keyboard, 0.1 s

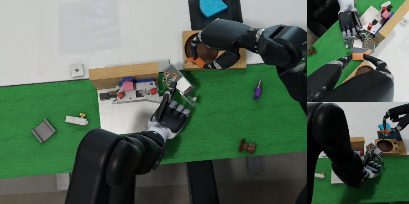R 111 988 223, -35 86 -37, -73 0 68, 22, tips 7 96 172, 8 138 186, -6 94 121, -25 98 124, -43 98 120. L 56 1113 188, 30 -16 94, 13 98 13, 53, tips 4 106 165, 5 181 167, 14 113 108, 34 116 106, 51 119 104. Camera 1218, 0 99 13, 100 0 0

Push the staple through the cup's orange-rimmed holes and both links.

R> x22 L> s2 x47
